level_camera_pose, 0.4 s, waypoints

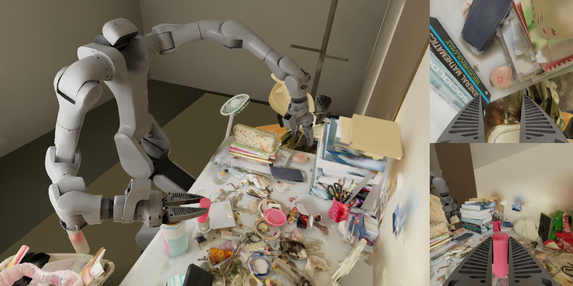R -38 577 522, 96 18 21, 20 8 -98, 31. L 423 698 1043, 29 95 12, -60 8 79, 79. Camera 815, 0 57 83, 100 0 0
R491644381596518521520508402031 L606674511529595512440508579079

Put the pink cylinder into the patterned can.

R466634387593531519519504402024 L606674511529595512440508580079
